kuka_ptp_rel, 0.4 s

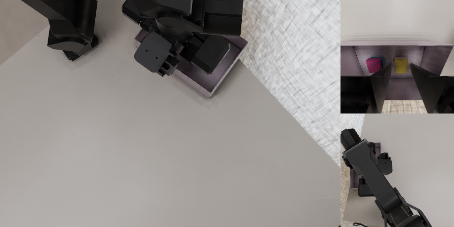R joints 49 73 37 -52 -4 121, 112 149 32, -3 7 -100, -95 -32 1, 42. Camera 345 -28 1002, -13 9 -99, 57 82 0

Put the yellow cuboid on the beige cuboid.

PTP_REL {A1 -0.02, A2 -0.43, A3 0.79, A4 -1.19, A5 0.00, A6 -0.02}
GRIP(40.7)
